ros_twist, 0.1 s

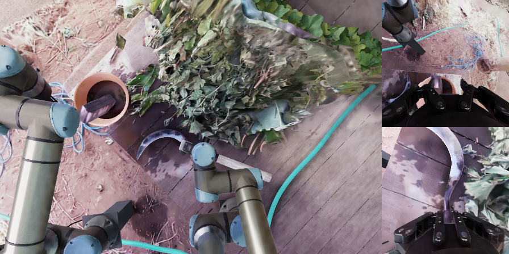R 302 -183 56, 0 0 -100, 87 -49 0, 21. L 538 299 325, -15 17 -97, 74 67 0, 75. Camera 350 -148 1195, 6 -1 -100, -13 -99 0

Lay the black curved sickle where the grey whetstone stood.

right_twist: {linear: {x: -0.001, y: -0.004, z: -0.058}, angular: {x: 0.00, y: -0.01, z: 0.03}}
right_gripper: {position: 0.000}
left_twist: {linear: {x: 0.000, y: 0.000, z: 0.000}, angular: {x: 0.00, y: 0.00, z: 0.00}}
left_gripper: {position: 0.075}
